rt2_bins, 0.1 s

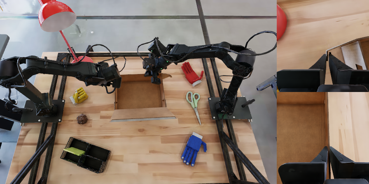R 185 -54 73, -2 55 -83, 100 3 0, 3. L 157 166 70, 45 -8 -89, -19 -98 -1, 3. Camera -253 8 834, 40 -2 -92, -2 -100 1

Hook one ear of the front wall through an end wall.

0 128 128 128 128 128 128 255 128 127 128 128 128 142 255
